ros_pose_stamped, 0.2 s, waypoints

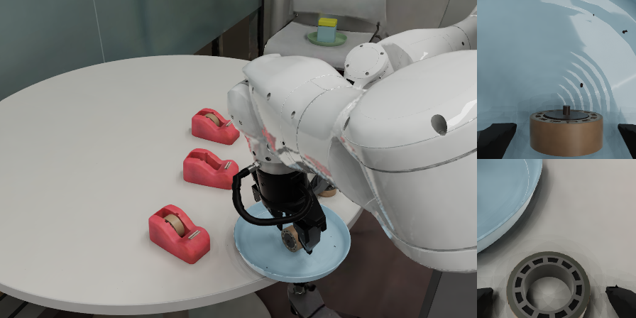R 327 7 12, 40 65 -65, 85 -53 0, 59. L 289 156 29, -10 -15 -98, -80 59 0, 56. Camera 192 712 562, 26 -78 -57, -95 -32 0
right_pose: {position: {x: 0.3269, y: 0.0073, z: 0.0118}, orientation: {x: -0.793, y: -0.441, z: -0.367, w: 0.205}}
right_gripper: {position: 0.0593}
left_pose: {position: {x: 0.2894, y: 0.1562, z: 0.0288}, orientation: {x: 0.448, y: -0.889, z: 0.043, w: 0.080}}
left_gripper: {position: 0.0560}

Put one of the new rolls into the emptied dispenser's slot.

right_pose: {position: {x: 0.3282, y: 0.0097, z: 0.0087}, orientation: {x: -0.792, y: -0.442, z: -0.369, w: 0.205}}
right_gripper: {position: 0.0577}
left_pose: {position: {x: 0.2902, y: 0.1562, z: 0.0248}, orientation: {x: 0.450, y: -0.889, z: 0.042, w: 0.080}}
left_gripper: {position: 0.0551}
